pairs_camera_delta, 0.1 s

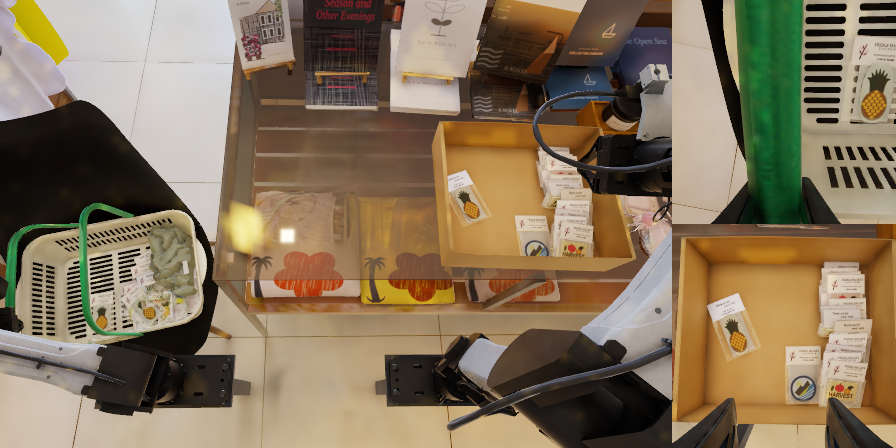R 345 -76 562, -4 -13 99, 100 1 4, 44. L -688 218 924, -10 18 98, 97 -19 14, 21. Camera 752, 4 -37 -93

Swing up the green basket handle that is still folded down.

R: position x=+0 y=+0 z=+0 rotation rx=-0.1 ry=-0.1 rz=+0.1 grip=+1 | L: position x=+17 y=-21 z=-34 rotation rx=+0.5 ry=+0.4 rz=+0.2 grip=-2
